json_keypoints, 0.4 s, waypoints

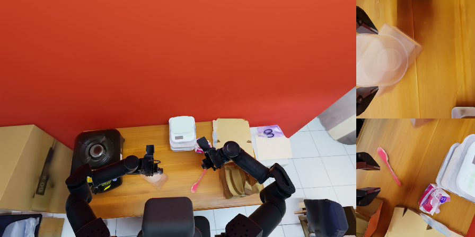R 365 -205 212, 10 4 -99, 43 -90 0, 33. L 355 122 90, -1 0 -100, 0 -100 0, 89. Camera 77 -41 1329, 47 0 -88, -3 -100 -1
{"right": {"points": [353.0, -210.4, 331.0, 353.0, -181.1, 211.6, 376.1, -229.3, 211.7]}, "left": {"points": [356.4, 121.8, 209.8, 355.6, 67.3, 89.7, 355.4, 176.7, 89.8]}}

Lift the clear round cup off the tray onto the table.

{"right": {"points": [353.1, -210.3, 331.1, 353.4, -181.5, 211.8, 375.9, -228.5, 211.9]}, "left": {"points": [350.3, 128.0, 235.0, 349.3, 75.2, 114.8, 349.3, 181.6, 115.2]}}
